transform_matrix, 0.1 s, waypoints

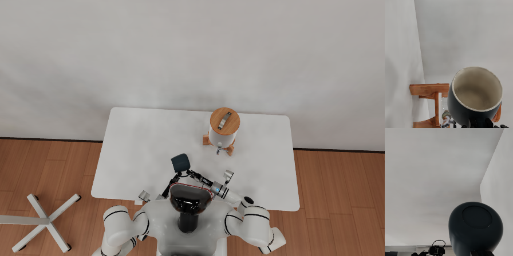R 248 4 182, 50 87 0, -1 0 -100, 15. L 239 54 182, 84 -55 -1, 0 -1 100, 15. Camera -20 -36 1354, 41 2 -91, 0 -100 -2
right matrix: 0.868 -0.006 0.497 0.248 -0.497 0.000 0.868 0.004 -0.005 -1.000 -0.003 0.182; gripper: 0.015
left matrix: 0.547 0.001 0.837 0.239 0.837 -0.009 -0.547 0.054 0.007 1.000 -0.006 0.182; gripper: 0.015

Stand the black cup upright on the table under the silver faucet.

right matrix: 0.868 -0.004 0.496 0.250 -0.496 -0.003 0.868 0.003 -0.002 -1.000 -0.004 0.181; gripper: 0.000
left matrix: 0.550 0.002 0.835 0.237 0.835 -0.007 -0.550 0.053 0.005 1.000 -0.006 0.182; gripper: 0.000
